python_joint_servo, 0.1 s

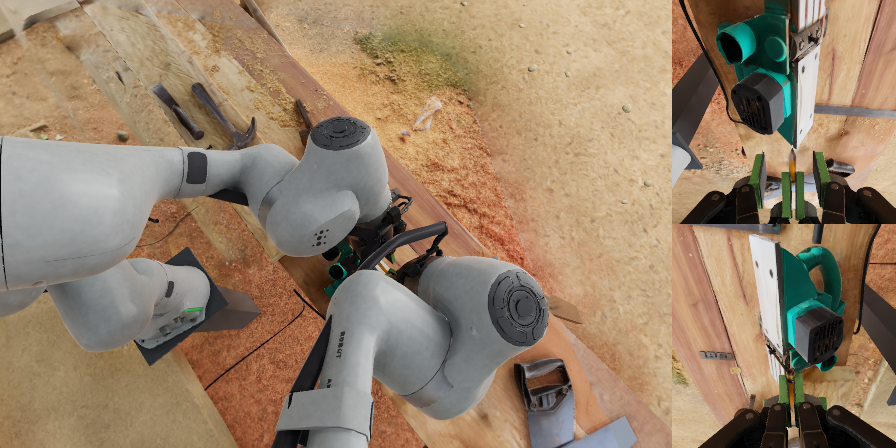R joints 9 -12 22 -140 25 134 104, 401 -19 246, 1 26 -97, -100 0 -1, 6. L joints -3 -13 -26 -142 -38 135 -92, 399 15 245, 0 -37 -93, 100 0 0, 45. Camera 262 -10 878, 19 22 -96, 76 -64 0
right.servo_j([0.158, -0.212, 0.380, -2.448, 0.441, 2.347, 1.822])
right.gripper.move(0.006)
left.servo_j([-0.052, -0.232, -0.452, -2.482, -0.655, 2.363, -1.610])
left.gripper.move(0.045)

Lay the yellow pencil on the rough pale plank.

right.gripper.move(0.000)
left.gripper.move(0.006)
